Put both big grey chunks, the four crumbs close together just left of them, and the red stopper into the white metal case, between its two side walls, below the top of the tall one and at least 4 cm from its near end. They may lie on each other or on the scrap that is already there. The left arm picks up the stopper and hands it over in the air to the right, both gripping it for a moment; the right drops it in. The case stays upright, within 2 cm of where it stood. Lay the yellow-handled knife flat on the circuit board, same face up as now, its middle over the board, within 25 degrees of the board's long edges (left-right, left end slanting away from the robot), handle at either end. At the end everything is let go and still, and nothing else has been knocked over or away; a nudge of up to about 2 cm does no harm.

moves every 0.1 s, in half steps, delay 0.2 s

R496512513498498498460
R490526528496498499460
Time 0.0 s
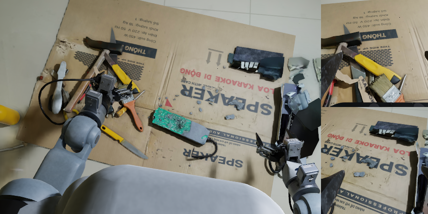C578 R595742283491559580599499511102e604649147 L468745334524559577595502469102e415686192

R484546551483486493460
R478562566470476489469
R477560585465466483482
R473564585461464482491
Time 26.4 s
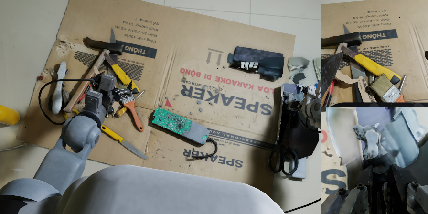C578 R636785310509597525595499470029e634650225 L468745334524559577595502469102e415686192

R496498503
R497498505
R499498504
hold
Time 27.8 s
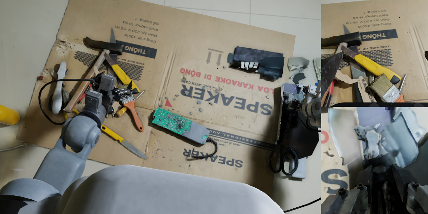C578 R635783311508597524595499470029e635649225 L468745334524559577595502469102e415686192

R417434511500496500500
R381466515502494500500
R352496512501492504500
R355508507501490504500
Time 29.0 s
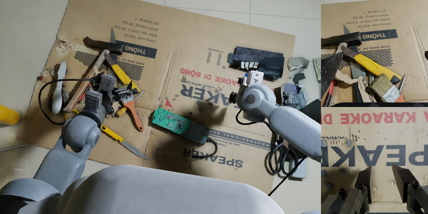C578 R570774316506597525598499480029e623664238 L468745334524559577595502469102e415686192

R389544504
R415560504
R453558499
R473546498
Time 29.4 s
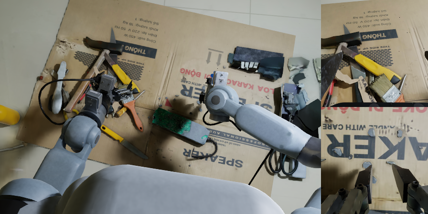C578 R546781318505596526599500484029e612673246 L468745334524559577595502469102e415686192

R496526499
R497510496
hold
hold
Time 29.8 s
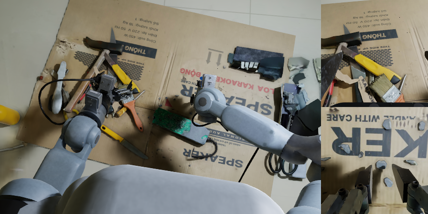C578 R543787318505597525599499484029e606677248 L468745334524559577595502469102e415686192

hold
R500514498
R500526498
R499532496
R502528498
R502520498
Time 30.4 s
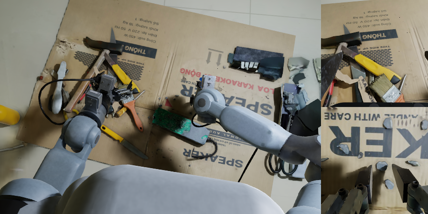C578 R543789318505597526599499484029e605678248 L468745334524559577595502469102e415686192

R502516498
R500510498500500500480
R500504498500500500480
R500502498500500500485
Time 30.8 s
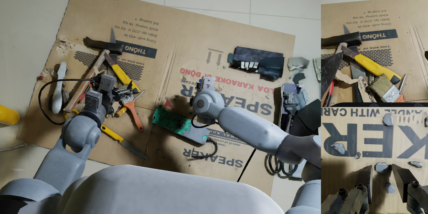C578 R543793318505597526599499483027e603679248 L468745334524559577595502469102e415686192

R498502498500500500493
R498502498500500500493
R500502498500500500493
hold
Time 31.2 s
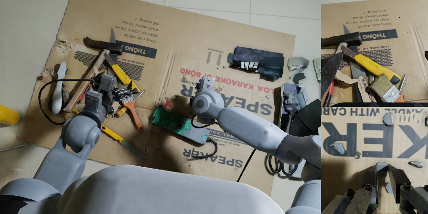C578 R543793318505597526599499483017e603679248 L468745334524559577595502469102e415686192

hold
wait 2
R502482500500500500484
R504464499
R522434500
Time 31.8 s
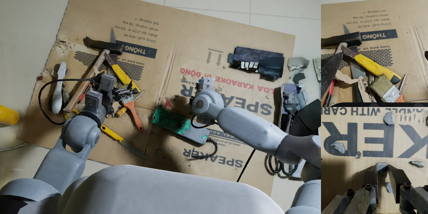C578 R543793318505597525599499483017e604679248 L468745334524559577595502469102e415686192

R541414502
R583426501
R605448499
R629468493
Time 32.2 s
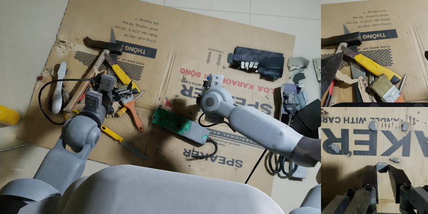C578 R550781317506597525599499483017e612673245 L468745334524559577595502469102e415686192

R627474494
R629476493
R631476495
R631478495
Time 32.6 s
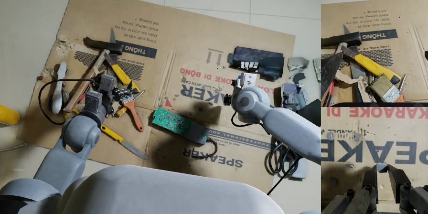C578 R578775314505597525599499483017e627660235 L468745334524559577595502469102e415686192

R635478494
R637478494
R637478494
R637482494
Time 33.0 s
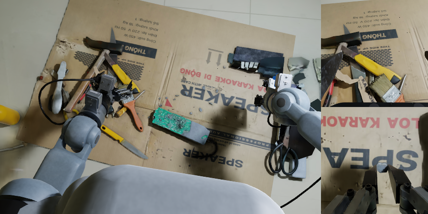C578 R604771313504597525599500484017e635649226 L468745334524559577595502469102e415686192

R637486494
R617522495
R594558495
R549570492
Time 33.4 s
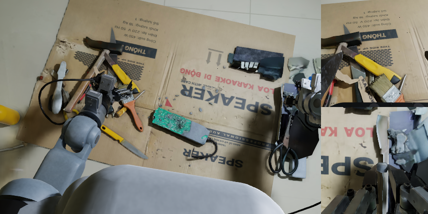C578 R626769312505596526599500484017e638643222 L468745334524559577595502469102e415686192

R523566492
R504548497
R500534498
R504516499500500500514e498498514
